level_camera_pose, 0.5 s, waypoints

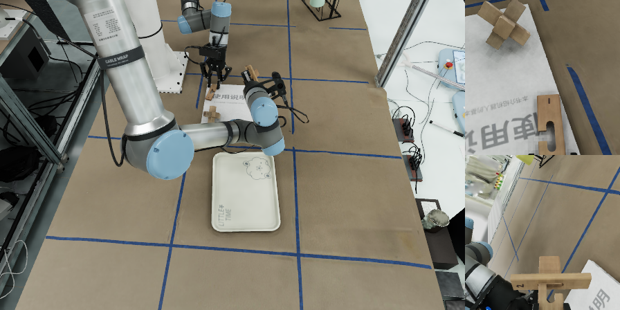R 57 835 919, -12 43 89, 40 85 -36, 28. L -82 973 1046, -13 88 -45, -94 3 33, 39. Camera 998, 0 82 57, 100 0 0
R514709480488543589540585464028 L479743511487588455406503533039

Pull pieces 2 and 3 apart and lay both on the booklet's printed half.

R514709480488543589539585464000 L484729513480586452402486514052
